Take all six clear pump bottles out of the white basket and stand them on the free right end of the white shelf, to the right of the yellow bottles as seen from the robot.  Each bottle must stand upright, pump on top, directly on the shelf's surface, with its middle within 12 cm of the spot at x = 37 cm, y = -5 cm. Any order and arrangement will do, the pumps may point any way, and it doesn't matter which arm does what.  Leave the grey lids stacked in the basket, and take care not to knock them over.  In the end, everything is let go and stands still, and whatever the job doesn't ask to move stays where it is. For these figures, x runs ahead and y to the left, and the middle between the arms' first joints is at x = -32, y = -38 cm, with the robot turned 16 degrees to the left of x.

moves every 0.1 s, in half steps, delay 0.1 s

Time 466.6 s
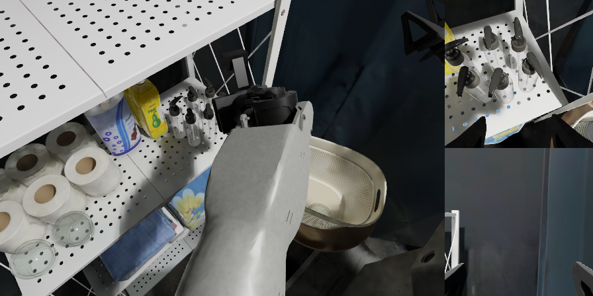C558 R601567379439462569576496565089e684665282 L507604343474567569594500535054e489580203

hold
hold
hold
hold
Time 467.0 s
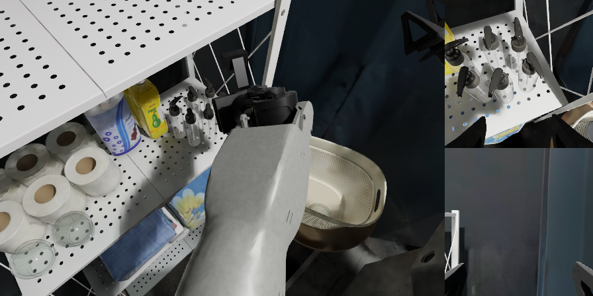C558 R601567379439462569576496565089e684665282 L507604344474567569594500535054e489580203

hold
hold
hold
hold
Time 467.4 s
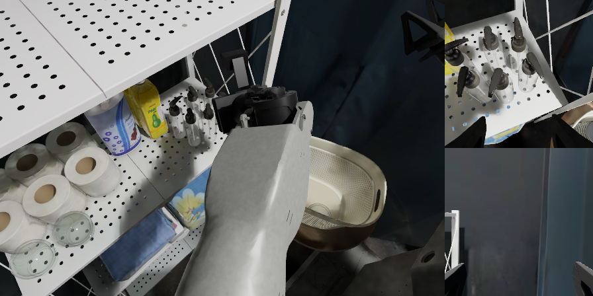C558 R601567379439462569576496565089e684665282 L507604344474567569594500535054e489580203

done
